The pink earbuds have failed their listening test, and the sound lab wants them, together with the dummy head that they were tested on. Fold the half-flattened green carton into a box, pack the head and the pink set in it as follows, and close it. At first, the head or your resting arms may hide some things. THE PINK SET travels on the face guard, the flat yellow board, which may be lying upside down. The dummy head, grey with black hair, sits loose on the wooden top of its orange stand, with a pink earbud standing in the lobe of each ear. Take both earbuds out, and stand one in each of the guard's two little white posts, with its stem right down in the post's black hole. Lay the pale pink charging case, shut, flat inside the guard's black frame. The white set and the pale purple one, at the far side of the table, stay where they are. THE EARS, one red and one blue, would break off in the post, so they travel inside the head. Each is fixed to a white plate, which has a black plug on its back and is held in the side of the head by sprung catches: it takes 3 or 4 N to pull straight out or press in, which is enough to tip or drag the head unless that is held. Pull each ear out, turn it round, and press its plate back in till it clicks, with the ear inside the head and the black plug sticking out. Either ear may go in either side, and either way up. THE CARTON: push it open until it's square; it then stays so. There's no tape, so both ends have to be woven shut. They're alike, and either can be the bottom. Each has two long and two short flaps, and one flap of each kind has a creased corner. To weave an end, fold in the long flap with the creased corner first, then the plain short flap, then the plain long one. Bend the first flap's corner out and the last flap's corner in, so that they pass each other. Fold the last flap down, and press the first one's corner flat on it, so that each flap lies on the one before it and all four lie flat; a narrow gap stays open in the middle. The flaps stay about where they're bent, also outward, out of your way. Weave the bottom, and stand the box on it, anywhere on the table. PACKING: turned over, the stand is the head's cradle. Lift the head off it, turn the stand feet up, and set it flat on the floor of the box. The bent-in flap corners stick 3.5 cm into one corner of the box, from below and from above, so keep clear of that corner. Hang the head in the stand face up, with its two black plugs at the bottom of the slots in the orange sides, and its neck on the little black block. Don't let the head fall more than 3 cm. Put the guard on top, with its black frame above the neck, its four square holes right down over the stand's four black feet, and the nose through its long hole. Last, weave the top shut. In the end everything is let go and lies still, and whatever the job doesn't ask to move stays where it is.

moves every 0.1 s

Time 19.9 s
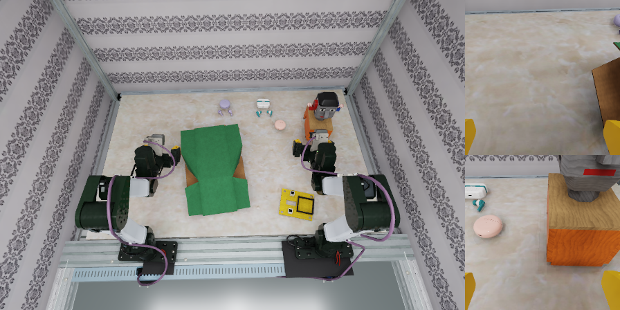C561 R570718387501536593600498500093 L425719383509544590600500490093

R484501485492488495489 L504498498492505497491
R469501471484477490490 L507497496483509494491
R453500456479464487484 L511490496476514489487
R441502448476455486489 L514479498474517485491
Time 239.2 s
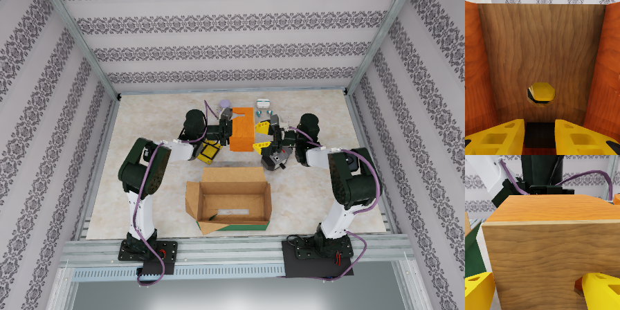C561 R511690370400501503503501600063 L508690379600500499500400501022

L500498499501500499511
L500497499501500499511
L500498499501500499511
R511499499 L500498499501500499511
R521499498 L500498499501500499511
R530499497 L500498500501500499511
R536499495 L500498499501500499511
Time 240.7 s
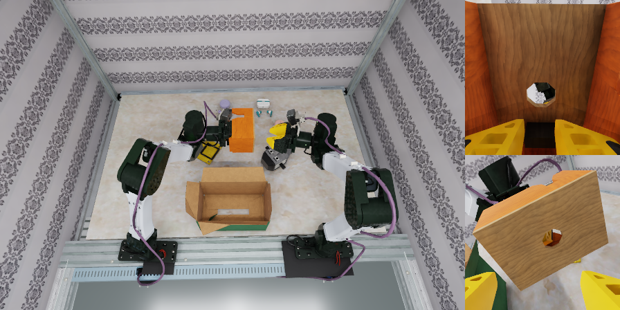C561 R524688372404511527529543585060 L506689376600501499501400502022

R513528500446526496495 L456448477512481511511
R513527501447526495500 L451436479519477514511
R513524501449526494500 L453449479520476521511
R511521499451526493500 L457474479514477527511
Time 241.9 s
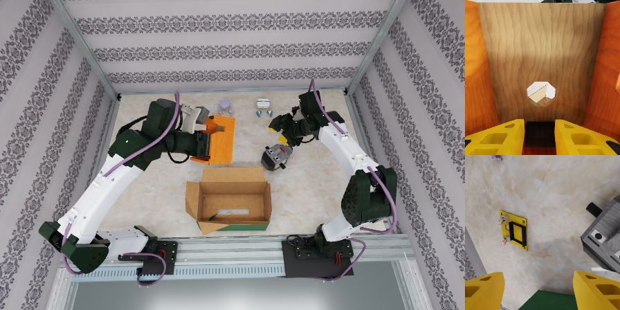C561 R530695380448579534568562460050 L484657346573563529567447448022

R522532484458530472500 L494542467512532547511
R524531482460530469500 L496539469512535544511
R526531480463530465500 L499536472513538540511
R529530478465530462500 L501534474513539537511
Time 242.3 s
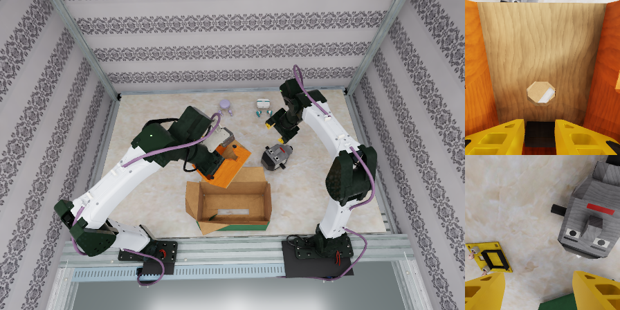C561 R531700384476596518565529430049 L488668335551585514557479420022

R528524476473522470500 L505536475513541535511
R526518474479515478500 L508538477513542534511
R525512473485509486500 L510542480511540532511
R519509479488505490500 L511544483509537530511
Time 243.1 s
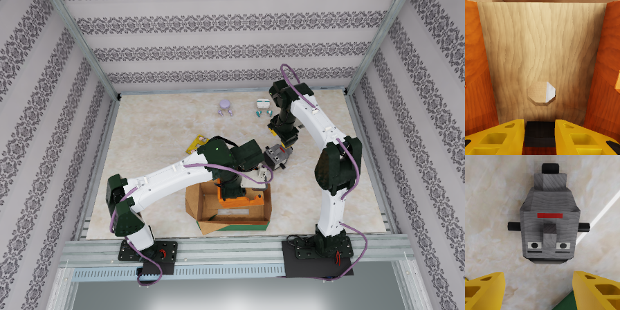C561 R537705379499600502556502417049 L500691324516599505502505400022

R505505493496500498500 L485534493494503520511
R503503495 L484538492494503519511
R502503497 L483545492495502517511
R501503498 L483553493496502514511
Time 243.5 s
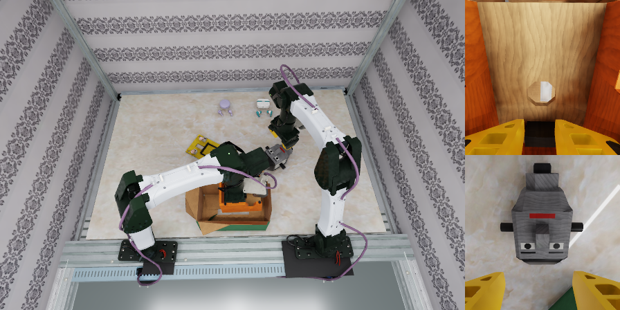C561 R537705378500600500556500417049 L499702322505600500501500400022

R500503498 L487557496498502511511
R500503498 L491557499499501508511
R500502499 L494556501499501506511
L495556501500501505511
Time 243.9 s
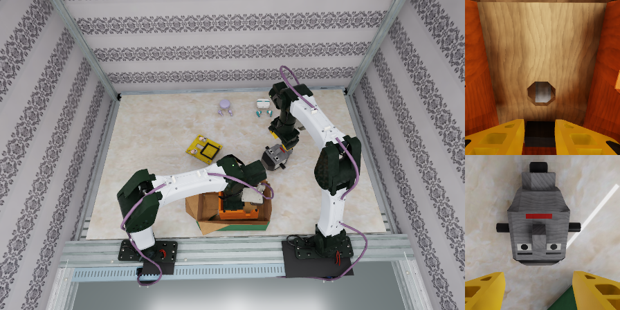C561 R538706377501600499556499417049 L498718322503600499501499400022

L495544501500501505511
L494533500499501506511
L494522501499501506511
L491520499499501507511
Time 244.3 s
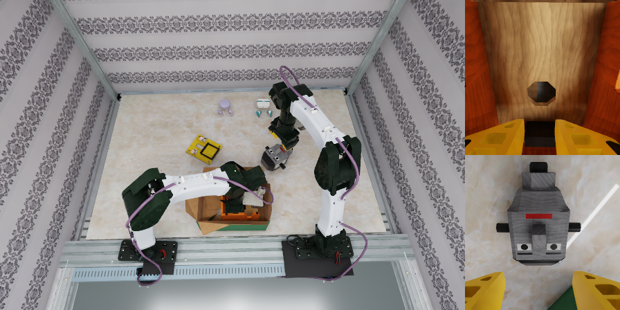C561 R538706377501600499556499417049 L499726322504600500501500400022

L487518497498501508511
L484515496498501509511
L483512496498501510511
L484511496498501510511
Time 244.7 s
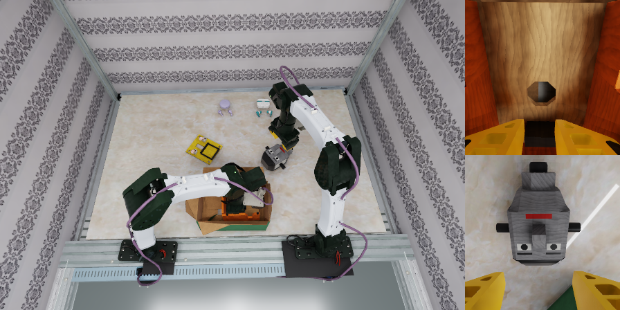C561 R538706377501600499556499417049 L500728323506600501501501400022

L483510496498501510511
L483510496497501510511
L485509496498501509511
L486506496498501508511
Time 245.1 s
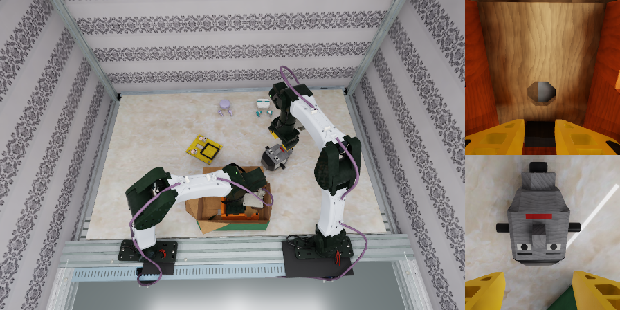C561 R538706377501600499556499417049 L499730323502600501500501400022

L488502496498501506511
L490501496498501505511
L494500497499501503511
L497500499499500501511
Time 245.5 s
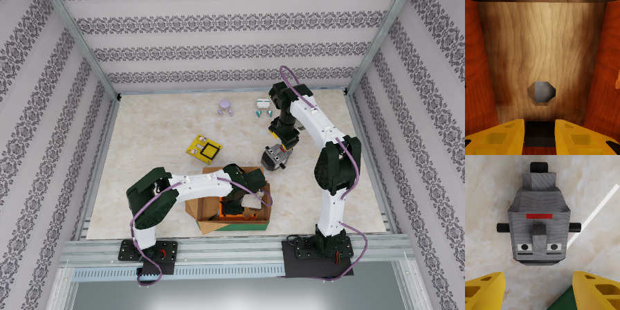C561 R537706377501600499556499417049 L497731322499600500500500400022

L498500499499500501511
L497500499499500501511
L498500499499500501511
L498500499499500501511
L498500499499500501511
L498500499499500501511
L498500498499500501511
L498500498499501501511
L498500498499501501511
L498500499499500501485
L498500499499500501485
L501500500500500499489
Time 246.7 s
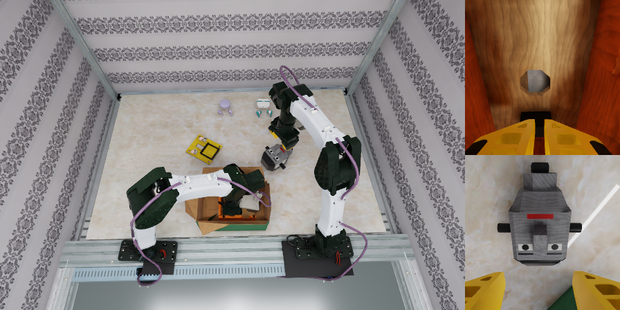C561 R537706378501600499556499417049 L494731321494600497499497400006

L508499503502500496500
L510499504502499495500
L500500500500500500500
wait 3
R500510500500501501500 L501485500
R500521500 L502470501
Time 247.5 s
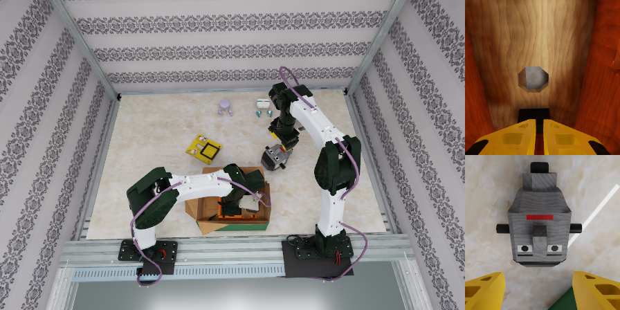C561 R538708377501600498556498417049 L494730321493600497498497400006

R500525500501502502500 L503462501501500499500
R498524504504502502500 L504454502501500497500
R497522508505502503500 L500450500
R497518509506502503500 L499449499501499497500
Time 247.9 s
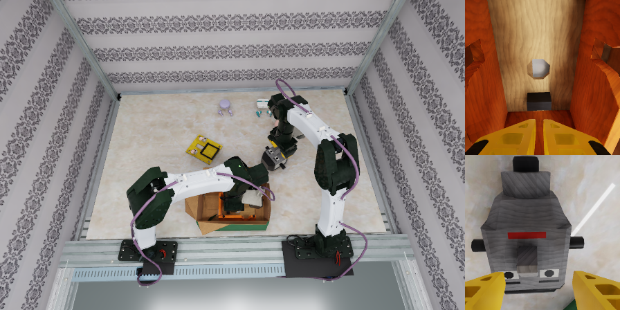C561 R538719375502600496556495418049 L496720322493600497498497400006

R496512509506501503500 L500445499502499496500
R497509508505501503500 L497445498502499497500
R497506507504501502500 L497448498502499497500
R497502506504502502500 L496460498
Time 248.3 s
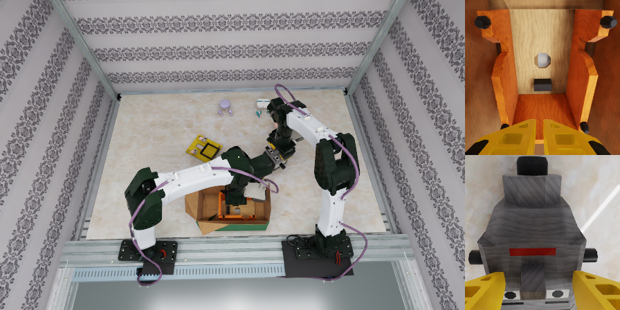C561 R538723376501600498556498417049 L498708323495600498498498400006

R498499505503502502500 L494465496
R498499504503502502500 L495467496
R498499504502501502500 L497466498501499497500
R498499504502501502500 L498469498501499497500
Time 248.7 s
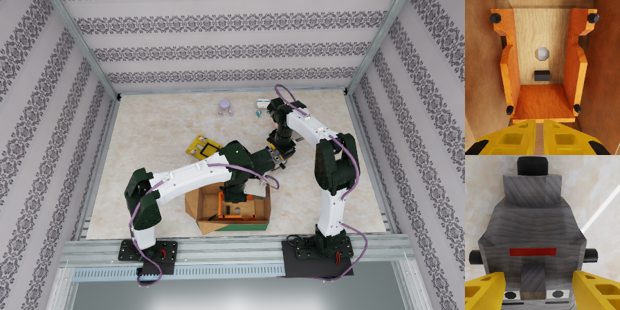C561 R538723376501600498556498417049 L497701323495600498498498400006

R498499504502501502500 L497475497
R498499504502501502500 L497478498
R499499503 L498480498
R500499502 L499482498
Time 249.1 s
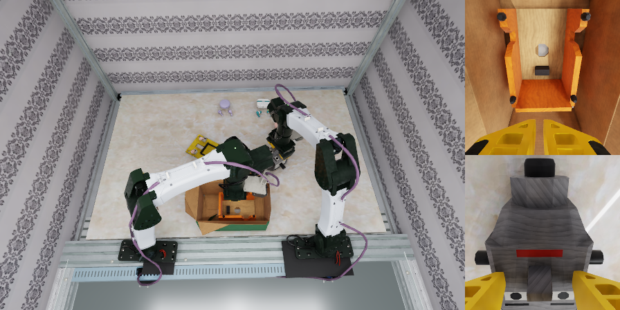C561 R538724377500600500556500417049 L497696322496600498498498400006

L499483499501499498500
L499486499
L499489499
L500492499
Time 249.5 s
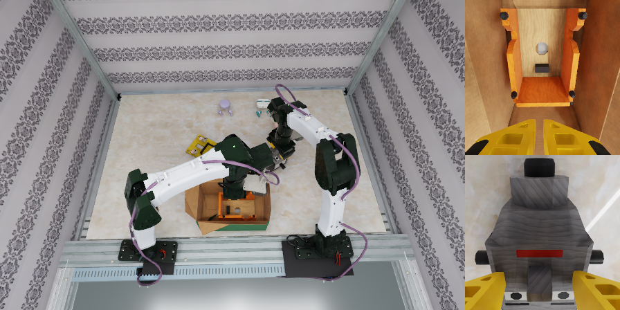C561 R538723377500600500556500417049 L497694322496600498498498400005

L500493499
L501493499
L501493499
L501494500
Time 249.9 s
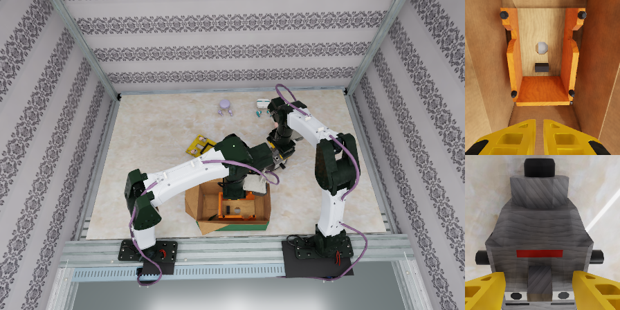C561 R538723377499600500556500417049 L497694322496600498498498400005

L501495499
L500496499
L500496499
L500497499
L500497500
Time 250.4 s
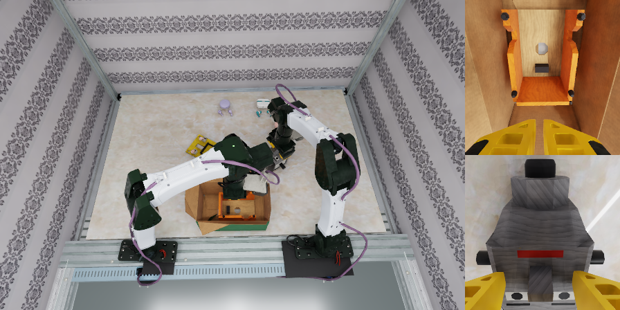C561 R538723378499600500556501417049 L497693322496600498499498400005

L500497500
L500497500
L500497500
L499498500
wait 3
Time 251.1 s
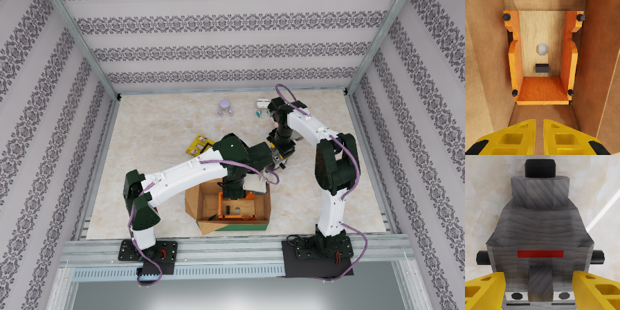C561 R538723378499600500556501417049 L497692322498600499499499400005

hold
hold
hold
R500499499500500500460 L500484502505498491500
R500499500500500500460 L501467504509496481500
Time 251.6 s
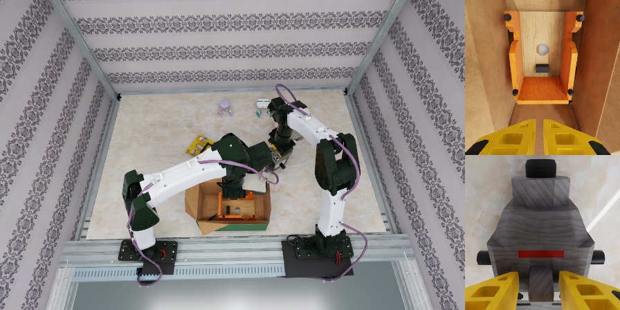C561 R537723378499600500556501417029 L497692322498600499499499400005

R500499499500500499471 L496460519509478482509
R500499500500500500486 L493462534507461488509
R499499499500500500486 L493480549502446494515
R499499499500500500486 L489495556499439498510
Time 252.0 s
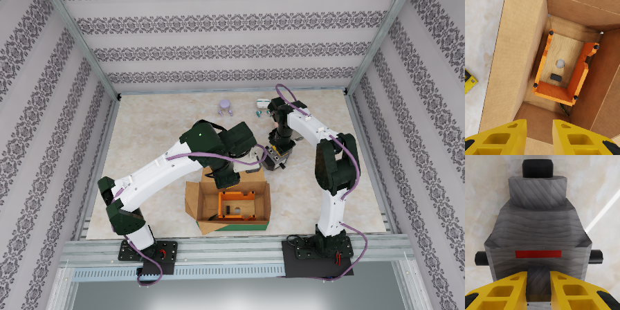C561 R538723378499600500556501417015 L494675330517598512535506406021

R499487500 L485513556496436501514
R499475500 L485519556496434501509
R499464500 L486524557497433501514
R499455500 L486527559498432501509
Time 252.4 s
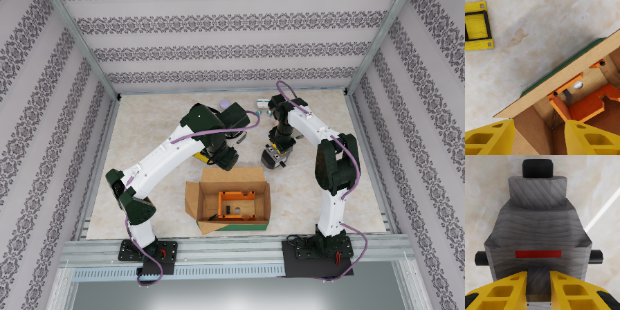C561 R537719378499600501556501417015 L487677346508598516584502446039

R497447495501495500490 L485536560499432502514
R495441487501490500490 L483543560499432504509
R492433478503481500490 L482553561500432505514
R488426472505472501490 L483559563502432504509
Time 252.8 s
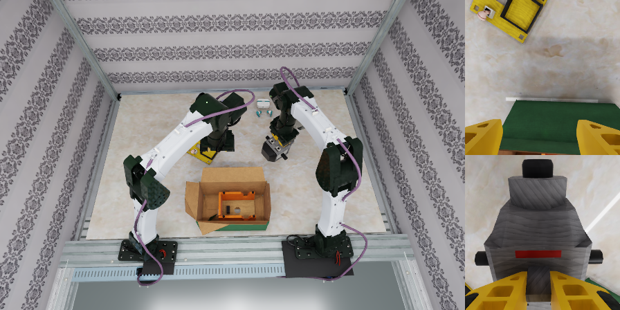C561 R536704378498600504561505421015 L481689362495599513600504509056

R483424465510464501490 L482568564505432504514
R481426463514459501490 L483574566509433503509
R481432462516456501490 L485580565511437503514
R480435466519455501490 L485585562513441503510
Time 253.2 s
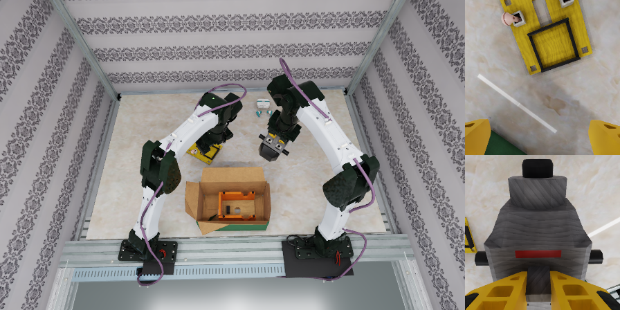C561 R530685368492599514582514445015 L475706375484598509579507561071

R479442470522454501490 L489564545510459502505
R478448473524454501490 L493541529508475502500
R477453473524454499490 L496521516506488502500
R476458475524453498490 L496517510503494504500
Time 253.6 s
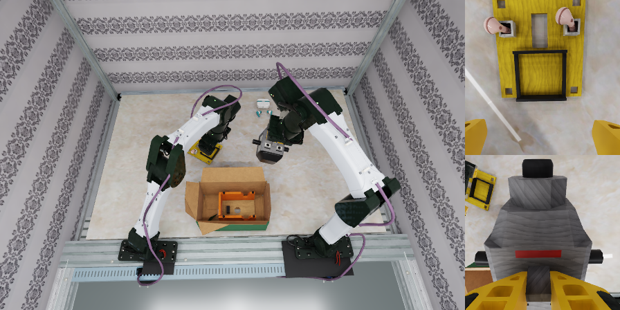C561 R525668354479594528597523494015 L474718384482598511554500584076

R474466476523453496490 L494517507502496504500
R473471478523452495490 L494517506501498505500
R472476478521452494490 L494517505500499504500
R472480478521452493490 L495515502498500504500
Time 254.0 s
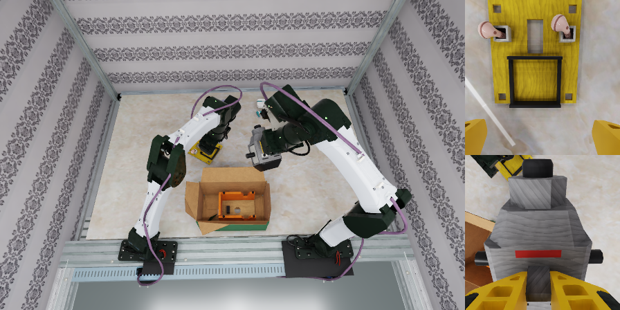C561 R519662343470590530590516541015 L473720386480597513553499585076

R471487478518452491490 L496512500498500503500
R472491477516451490490 L496506500
R473497476515452488490 L497501500
R473502476514452488490 L498499500
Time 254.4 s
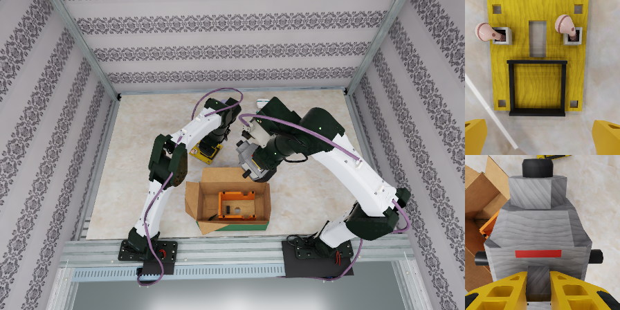C561 R513662332467591523562502579015 L472722386478597512552501585076

R471511477513452489490
R471520479512452488490
R473533482511457489490 L501498500
R473538486511462493490 L501498500
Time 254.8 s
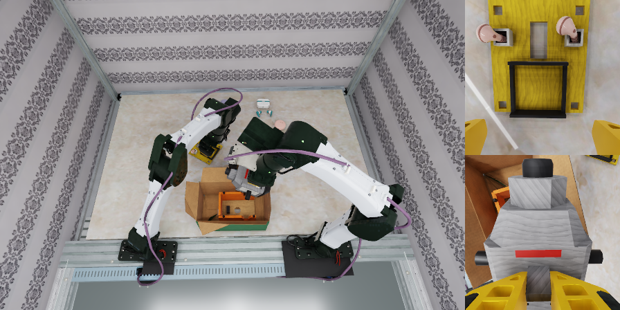C561 R510672322473595513521493598015 L472723386478597512552502585076

R476535494507474495490 L501498499
R480525499505483497490 L501498500
R482517503503490497490 L500498500
R483523503500493493490 L500498500
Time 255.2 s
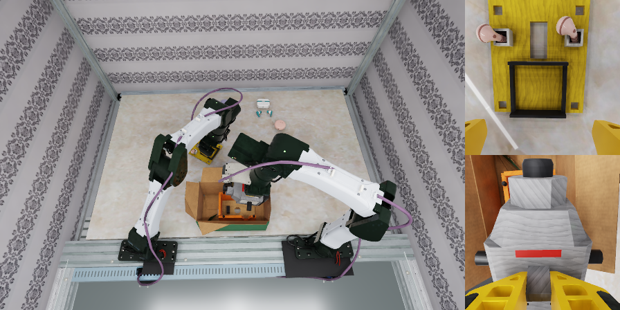C561 R509681319479597508505493600015 L472723386478597512552502585076

R486531502497495488490 L500498500
R488536500495495485490 L500498500
R493537498494496484490 L500498500
R496536496494496484490 L500498500
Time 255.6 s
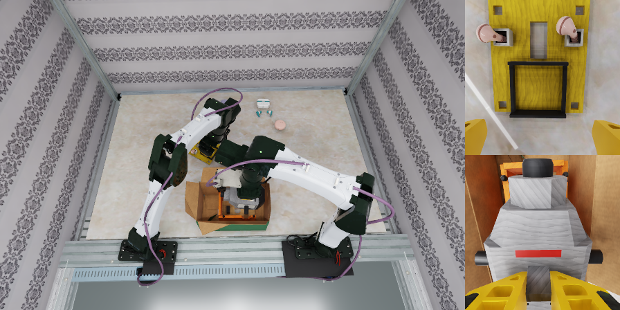C561 R506690319491600502503499600015 L472723386478597512552502585076

R498526496496497488490 L501498500
R500516497497497491490 L501498500
R501508498499497494490 L501498500
R501505498499497495490
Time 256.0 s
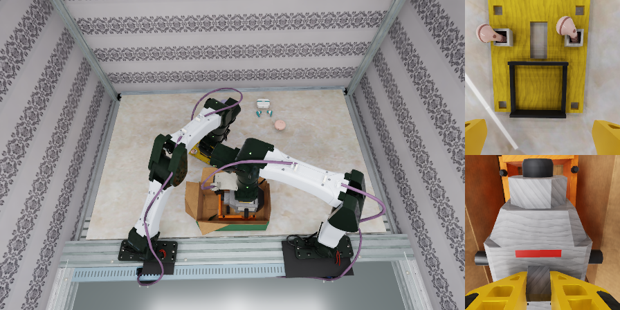C561 R506694319496600499502501600015 L472723386478597512552502585076

R500505498500497496490
R500505498500498496490
R500504499500498496490
R500503500500498497490
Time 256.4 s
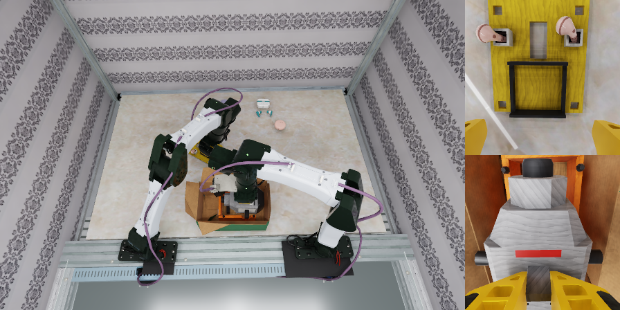C561 R506695318499600498501502600015 L472722386478597512552501585076

hold
R500498501
R499496501
R499497501
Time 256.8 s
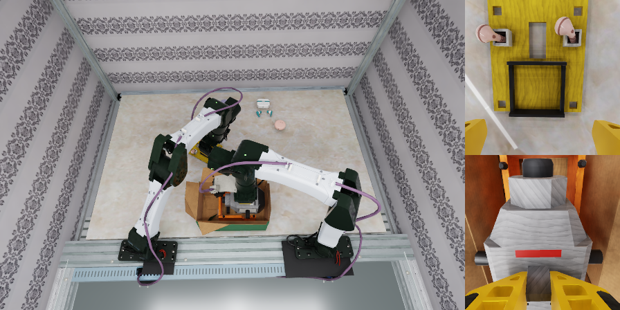C561 R506696318501600498500502600015 L472722386478597512552501585076

R499497500
R499498500
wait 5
R498499503
R496499505501499499490
R496499504
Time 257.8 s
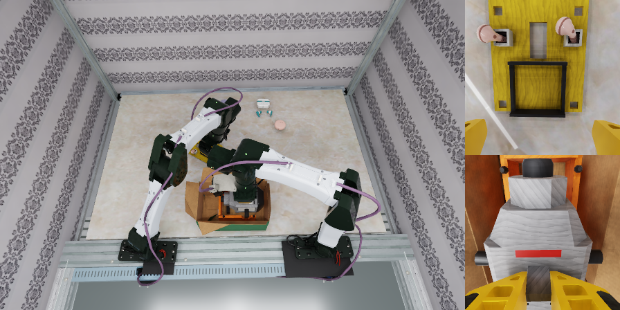C561 R505695318499600499499501600015 L472722386478597512552501585076

R498502503
R501505501
R502506501
R501511501
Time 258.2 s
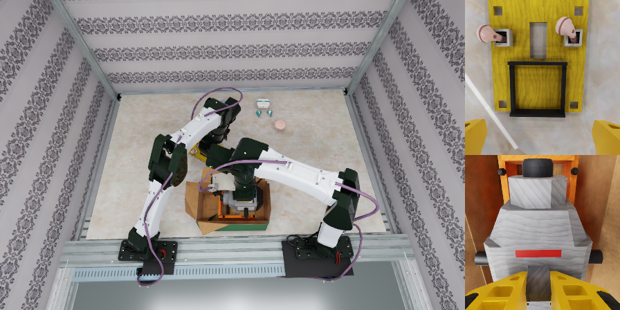C561 R505694319500600500499500600015 L472722386478597512552501585076

R500517501
R501522501
R500526501
R498526501
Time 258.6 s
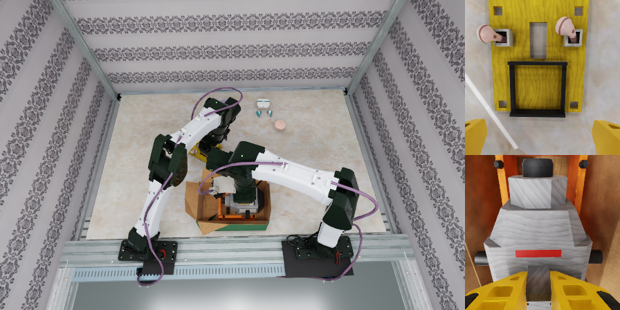C561 R506699319503600498498502600015 L472722386478597512552501585076

R496523502
R496525503502500503490
R496527502502500503490
R497528502502500503490
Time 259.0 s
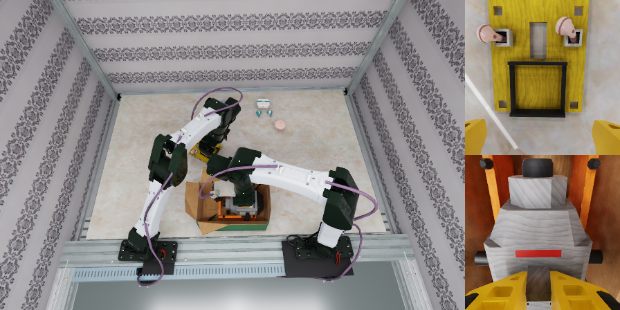C561 R506707319504600499498502600015 L472722386478597512552501585076

R496526502502500504490
R496518502502500504490
R496516502501500504490
R496515502501500504490
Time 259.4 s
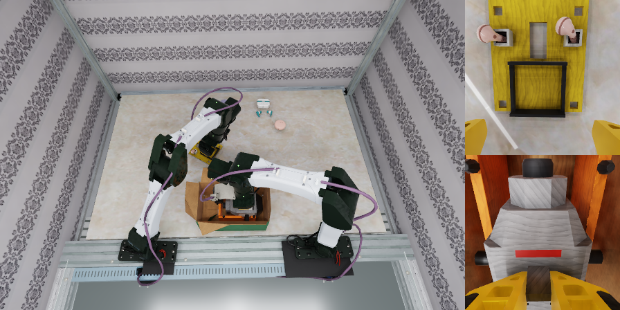C561 R506713319504600499498501600015 L472722386478597512552501585076

R497516501501501503490
R499515500
R499513500
R499514500
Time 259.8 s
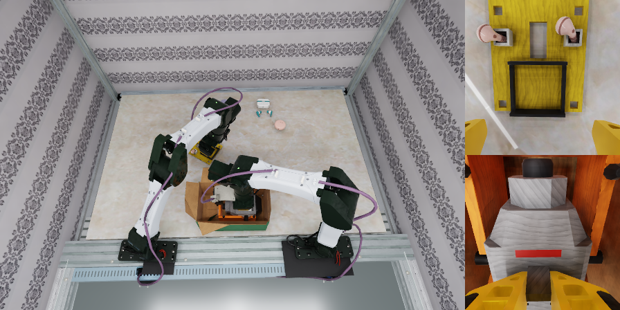C561 R505716319503600500498501600015 L472722386478597512552501585076

R499511500
R499512500
R499513500
R500513500
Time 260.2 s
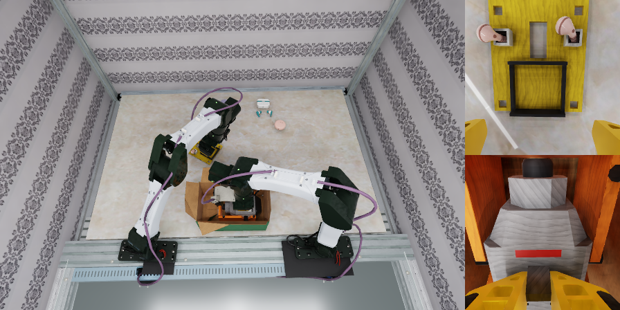C561 R505718319502600500498500600015 L472722386478597512552501585076

R500510500
R500508500
R500508500
R500508500
R500508500
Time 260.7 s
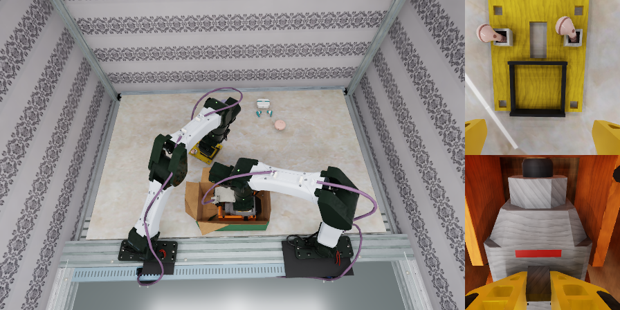C561 R505719319502600500498500600015 L472722386478597512552501585076

R500506500
R499503500
hold
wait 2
R500500500500500500514 L497512500
